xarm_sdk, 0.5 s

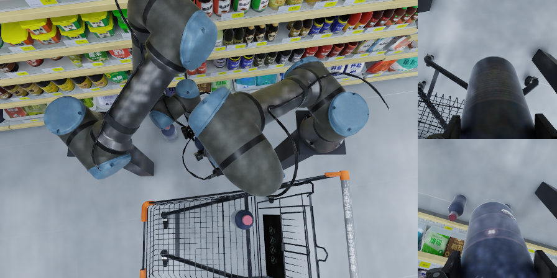R -6 -7 -768, 28 15 -95, -46 89 0, 79. L 50 22 -764, -28 -15 -95, 46 -89 0, 80. Camera -261 6 474, 23 -1 -97, -1 -100 1
right.set_servo_cartesian([-5.8, -6.9, -768.4, 180.0, 18.4, -152.5])
right.set_gripper_position(769)
left.set_servo_cartesian([50.4, 22.4, -763.6, 179.7, 18.6, 27.5])
left.set_gripper_position(774)

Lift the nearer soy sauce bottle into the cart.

right.set_servo_cartesian([-42.7, -4.9, -712.9, 180.0, 19.0, -149.3])
right.set_gripper_position(765)
left.set_servo_cartesian([4.8, 27.2, -707.9, 179.7, 19.3, 30.6])
left.set_gripper_position(759)
